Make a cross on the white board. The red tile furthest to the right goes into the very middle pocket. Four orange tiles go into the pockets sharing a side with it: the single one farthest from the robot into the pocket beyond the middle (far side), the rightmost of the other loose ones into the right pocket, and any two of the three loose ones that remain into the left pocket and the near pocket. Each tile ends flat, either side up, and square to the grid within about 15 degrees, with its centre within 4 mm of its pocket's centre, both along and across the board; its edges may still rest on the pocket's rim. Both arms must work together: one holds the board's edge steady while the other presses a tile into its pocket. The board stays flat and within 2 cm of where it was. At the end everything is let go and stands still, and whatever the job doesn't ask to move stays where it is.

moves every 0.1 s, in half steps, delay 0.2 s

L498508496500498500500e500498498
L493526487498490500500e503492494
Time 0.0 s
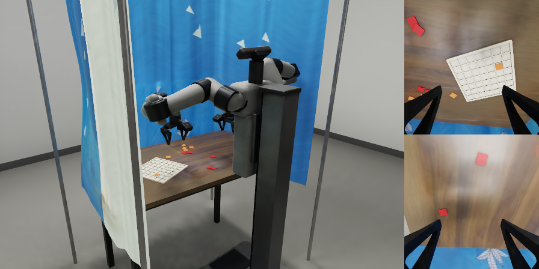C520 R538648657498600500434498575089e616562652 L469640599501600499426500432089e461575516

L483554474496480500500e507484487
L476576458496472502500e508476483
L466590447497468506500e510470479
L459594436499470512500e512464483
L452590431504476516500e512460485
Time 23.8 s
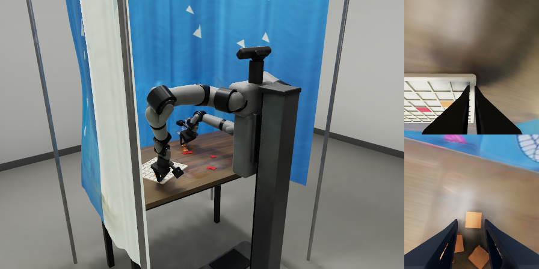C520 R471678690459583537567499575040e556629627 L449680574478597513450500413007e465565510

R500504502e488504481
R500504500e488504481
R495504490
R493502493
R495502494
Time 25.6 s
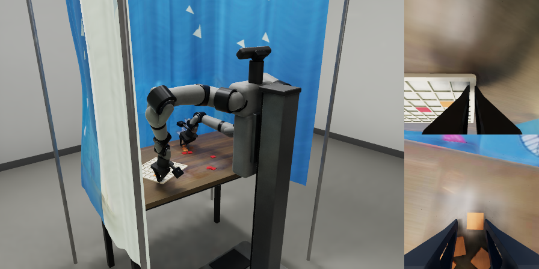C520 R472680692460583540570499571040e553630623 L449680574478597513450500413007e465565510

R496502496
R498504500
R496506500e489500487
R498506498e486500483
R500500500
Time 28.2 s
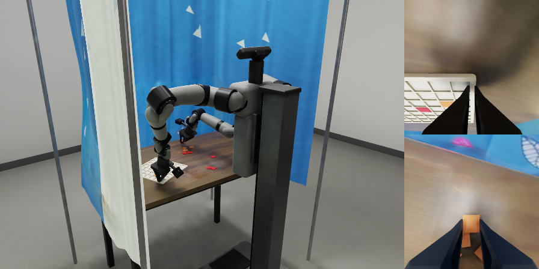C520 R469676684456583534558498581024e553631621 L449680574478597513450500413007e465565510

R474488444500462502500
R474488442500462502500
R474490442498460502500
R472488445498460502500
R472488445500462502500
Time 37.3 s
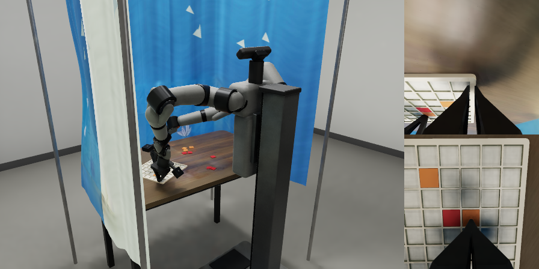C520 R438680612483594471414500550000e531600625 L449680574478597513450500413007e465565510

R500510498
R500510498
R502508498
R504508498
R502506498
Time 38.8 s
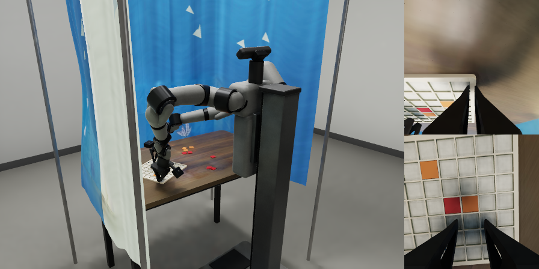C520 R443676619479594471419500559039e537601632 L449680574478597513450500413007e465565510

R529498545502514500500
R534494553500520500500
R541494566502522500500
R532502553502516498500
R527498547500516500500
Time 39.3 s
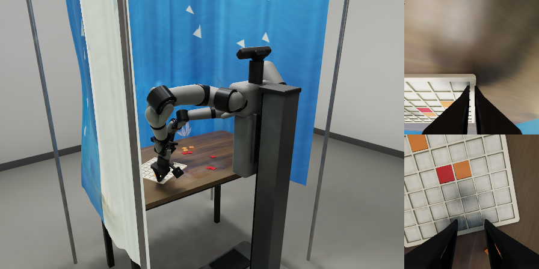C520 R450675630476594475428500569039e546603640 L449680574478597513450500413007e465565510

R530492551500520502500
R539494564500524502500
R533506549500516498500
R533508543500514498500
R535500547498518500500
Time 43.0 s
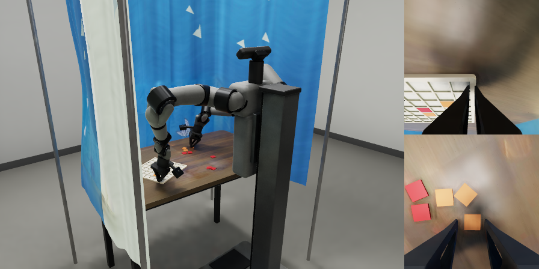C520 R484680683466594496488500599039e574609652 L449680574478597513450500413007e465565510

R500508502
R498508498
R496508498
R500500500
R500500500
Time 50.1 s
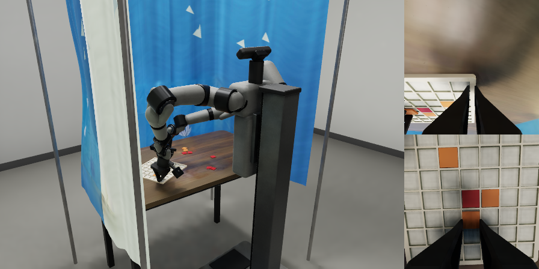C520 R448679614483594471414500552028e540602635 L449680574478597513450500413007e465565510

hold
hold
hold
hold
R500492500
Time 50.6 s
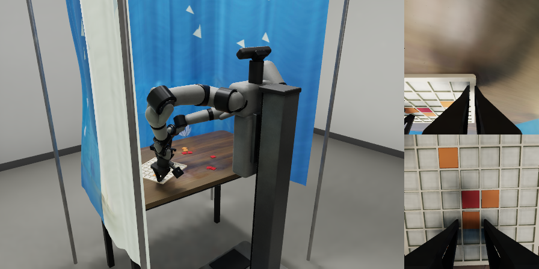C520 R448679614483594471414500551037e540601635 L449680574478597513450500413007e465565510

R500484500
R502486500498500498464
R502490502498500498464
R504498502498502498478
hold
R502498502
R502498502
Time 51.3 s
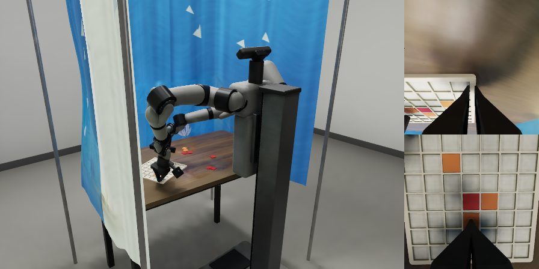C520 R448677613483594470413500550000e540601635 L449680574478597513450500413007e465565510

R502500504
hold
hold
hold
hold
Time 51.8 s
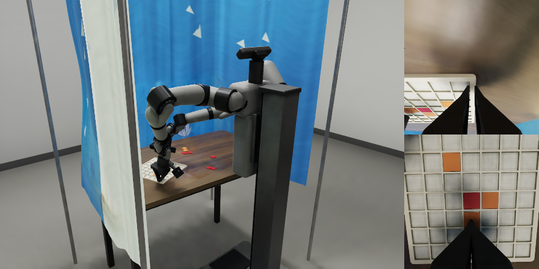C520 R448677613483594470414501550000e540601636 L449680574478597513450500413007e465565510

R500504502
R502508504
R503510506
R503514508
R501510508
R500508504
R498508502
R498510502
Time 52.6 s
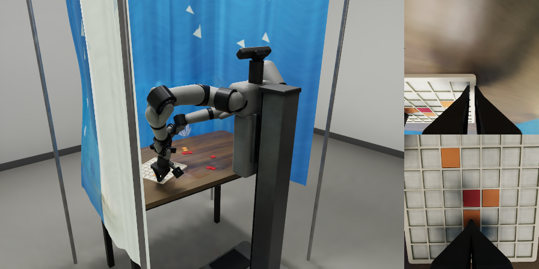C520 R449678614484594470414501550000e540601636 L449680574478597513450500413007e465565510

R498510502
R498512502
R500500500
R500500500
hold
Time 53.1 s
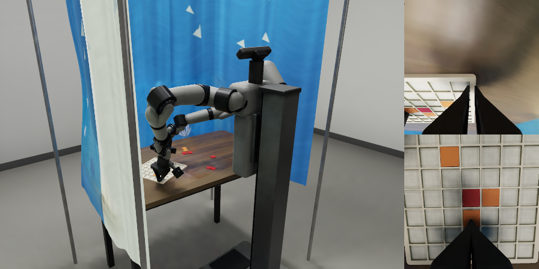C520 R449679614484594469414501550000e540601635 L449680574478597513450500413007e465565510

hold
R495502494
R493502491
R495504494
R493502491
R491504491
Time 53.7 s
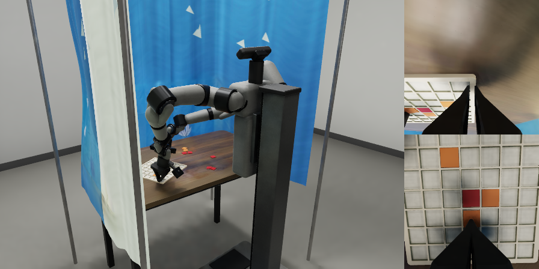C520 R448679614484594469414501551000e540601635 L449680574478597513450500413007e465565510

R493508493
R496510496
R496506498
R496504500
R496504500
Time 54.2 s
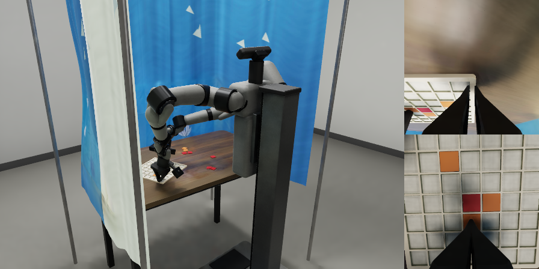C520 R448680613484594470414502551000e539601634 L449680574478597513450500413007e465565510

R496504498
R498506500
R498504500
R498504500
R498504500
R498492500
R498480500
R499472508498508502540
R502474522496516502540
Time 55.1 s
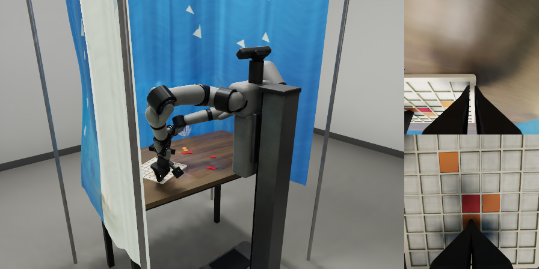C520 R447678612483594470414501551000e540602635 L449680574478597513450500413007e465565510

R508486539496528502531
R507488550496538502511
R507494548496540502500
R508500541496538502500
R510502541494538505500
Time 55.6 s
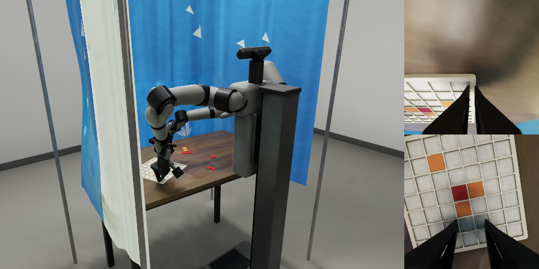C520 R448673620474593473429500570040e544603638 L449680574478597513450500413007e465565510

R509502543494538505500
R511506543496538504500
R510506541496538504500
R510508539496538504500
R508510541496540504500
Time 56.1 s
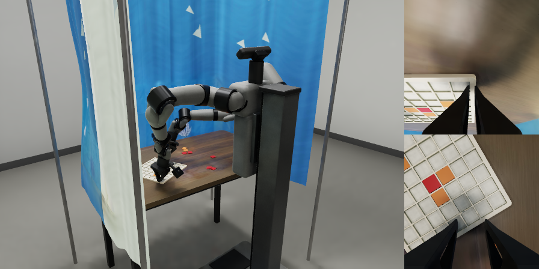C520 R449673632461590481456500590040e549611638 L449680574478597513450500413007e465565510

R510514537496538504500
R507512529496532504500
R504510518496522502500
R499506508498516504500
R497506508500514504500
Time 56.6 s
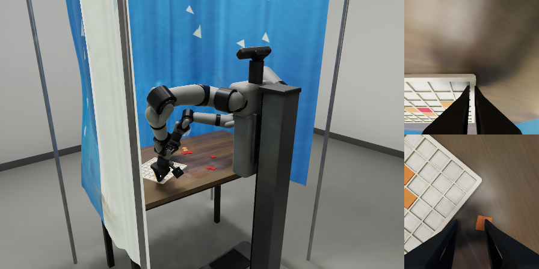C520 R452676642455589492483500599040e553619634 L449680574478597513450500413007e465565510

R499510508498512502500
R499508510500510502500
R499506510500508502500
R499508506500508502500
R497506508500508502500
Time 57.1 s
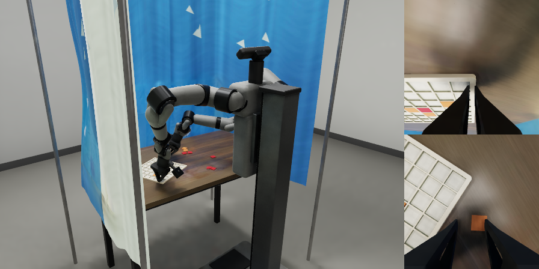C520 R452678644453588496494501600040e553623631 L449680574478597513450500413007e465565510

R497506508500508502500e498502496
R497502508
hold
hold
hold
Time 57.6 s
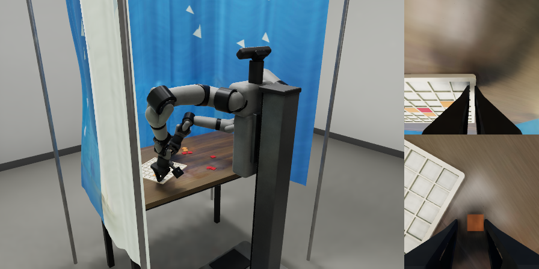C520 R452680646452588499499501600040e553624630 L449680574478597513450500413007e465565510

hold
R500502504
R501504506
R505506510502500498500
R505508506
R500506504
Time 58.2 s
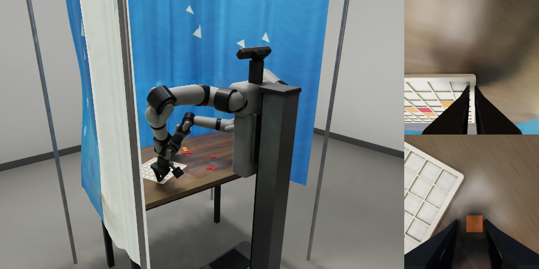C520 R452680646452588499499501600040e553624630 L449680574478597513450500413007e465565510

R500506502
R500506502
R500500500
R500500500
hold
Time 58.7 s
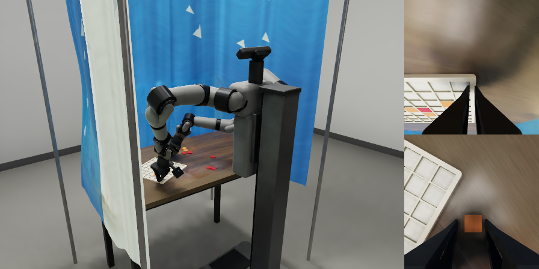C520 R452681647452588499499501600040e553623630 L449680574478597513450500413007e465565510

hold
R500500500500500500479
R500500500500500500479
R500500500500500500489
R500500500500500500495
R500500500500500500495
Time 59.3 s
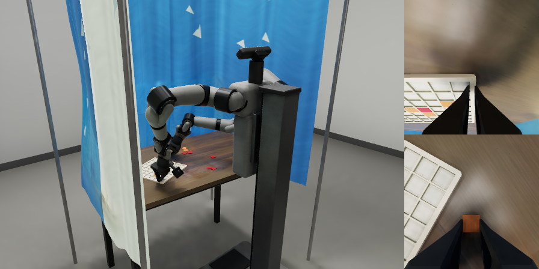C520 R452681647452588499499500600024e553623630 L449680574478597513450500413007e465565510

R500500500500500500495
R500500500500500500505
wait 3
R500484500
R500468500
R495462486500492502500
R491466473500482502500
R493478450498470498500
R492486445498464498500
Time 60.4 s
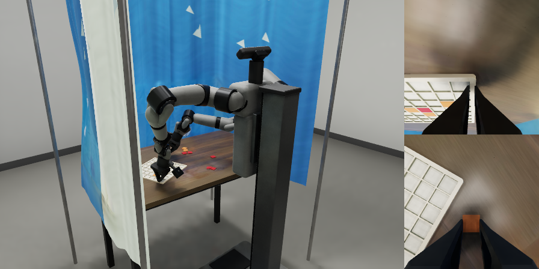C520 R450674644451587498494500600024e552621632 L449680574478597513450500413007e465565510

R488488443500460500500
R490494443500460498500
R492500443500462498500
R490498445500462500500
R488498441500460500500
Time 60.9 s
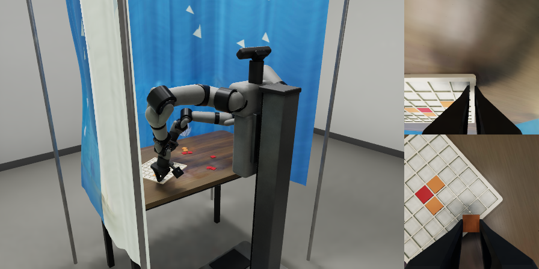C520 R447672630455588482464500593024e551615636 L449680574478597513450500413007e465565510

R486498443502462500500
R484494439502462500500
R483496435500460500500
R484500439500460500500
R486502445500464500500
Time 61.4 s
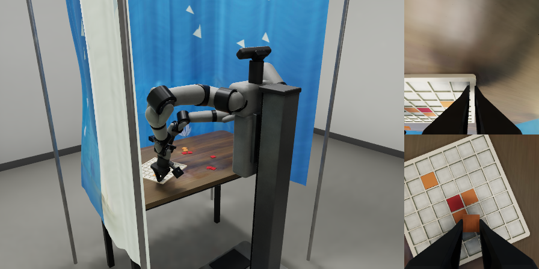C520 R444673614465588467432501574024e545608636 L449680574478597513450500413007e465565510

R490500461500476500500
R493502469500482500500
R495508472500482500500
R497510472500482500500
R497508476500486500500
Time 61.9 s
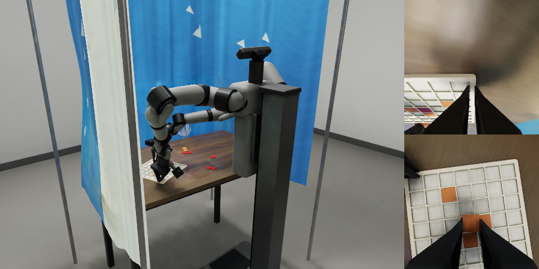C520 R441673605472588461419500558024e540604633 L449680574478597513450500413007e465565510

R498506478500488500500
R498506482500490500500
R501504488500494498500
R503508494
R504510496
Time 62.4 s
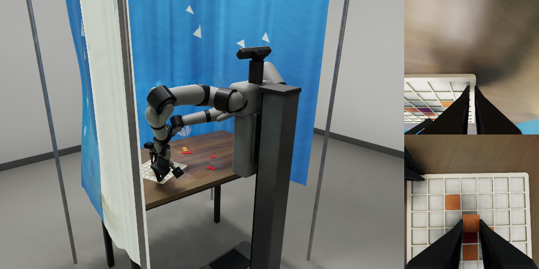C520 R440675601476588459413500550024e537603630 L449680574478597513450500413007e465565510

R504514496
R504514496
R502508496
R502504496
R500500496
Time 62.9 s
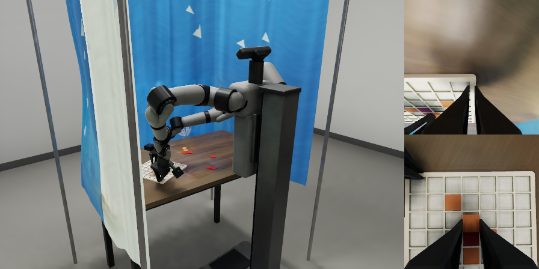C520 R441677601477588459413500550024e536603629 L449680574478597513450500413007e465565510

R500502496
R502502496
hold
hold
hold
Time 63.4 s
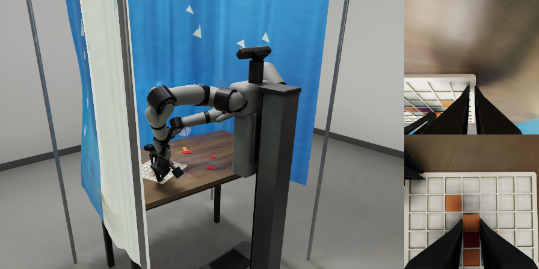C520 R440678600477588458413500549024e536604629 L449680574478597513450500413007e465565510

hold
R500502498
R500506498
R500510500
R500510502
R498506502
R496502500500500502514
R496500500502500502514
R496500502502500502510
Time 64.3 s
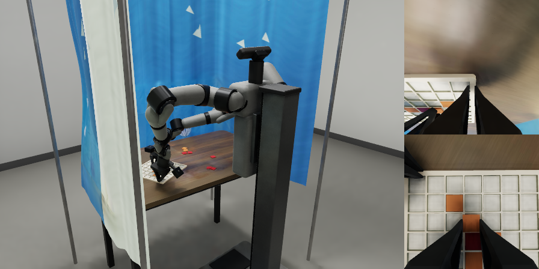C520 R441679600477588458413501549026e536604629 L449680574478597513450500413007e465565510

R496500504
R498500504
hold
hold
R498492502
